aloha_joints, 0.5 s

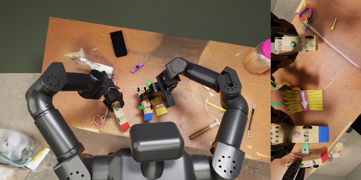R joints -84 -28 109 -74 35 -52 18, 374 -6 84, -20 50 -84, -20 82 54, 46. L joints -115 33 -148 -109 -166 9 41, 326 149 89, -23 -12 -97, 44 -90 0, 46. Camera 13 58 1315, 32 -1 -95, -1 -100 1
[-2.000, 0.574, -2.586, -1.898, -2.904, 0.154, 0.724, 0.45, -1.465, -0.490, 1.901, -1.293, 0.611, -0.908, 0.315, 0.45]

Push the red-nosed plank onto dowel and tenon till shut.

[-2.000, 0.574, -2.586, -1.898, -2.904, 0.154, 0.724, 0.00, -1.508, -0.423, 1.941, -1.381, 0.517, -0.789, 0.588, 0.00]
